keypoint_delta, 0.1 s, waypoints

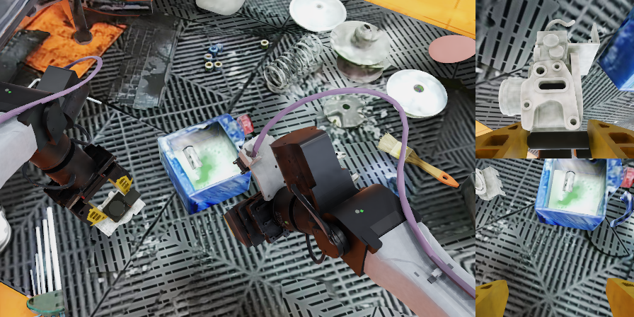R 64 655 346, -40 78 49, 78 1 62, 70. L -162 719 374, 41 91 -4, 61 -24 75, 42. Camera 854, 4 84 54, 100 -5 0

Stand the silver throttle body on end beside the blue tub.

R500499501496502496504503501 L500505487496497433554469491
